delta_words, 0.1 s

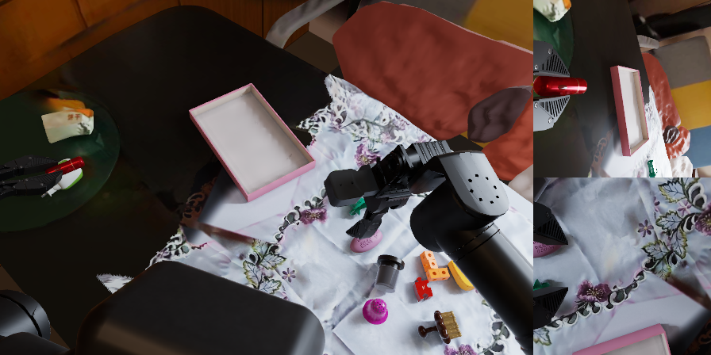R 163 778 420, -23 97 12, -25 -17 95, 52. L -437 757 515, 74 40 53, 52 16 -84, 22. Camera 876, 0 83 55, 100 0 0

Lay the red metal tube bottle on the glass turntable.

R right 14 down 5 tipnear 2 ccw 4 tipright 1 open 1 L left 37 down 5 away 4 tipnear 2 ccw 5 tipright 2 close 22
